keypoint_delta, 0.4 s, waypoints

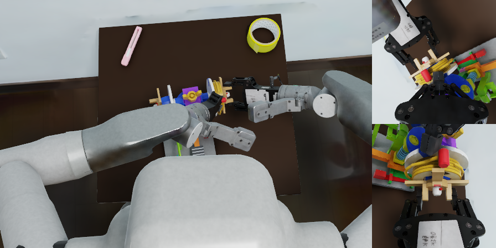R 118 1133 417, -86 46 22, -13 -62 78, 44. L 78 1088 365, 38 82 42, -39 56 -73, 0. Camera 1291, 0 96 28, 100 0 0

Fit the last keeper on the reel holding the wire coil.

R504528477487449571498437513 L500500500
